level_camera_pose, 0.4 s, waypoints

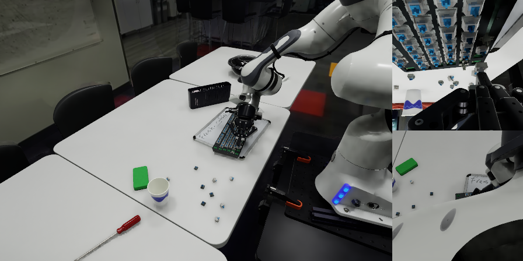R 172 623 724, -27 66 -70, 91 -7 -42, 2. Camera 689, -1 60 80, 100 2 0
R543656431473566430591493458002

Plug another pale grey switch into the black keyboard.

R543657431473566430591493459000
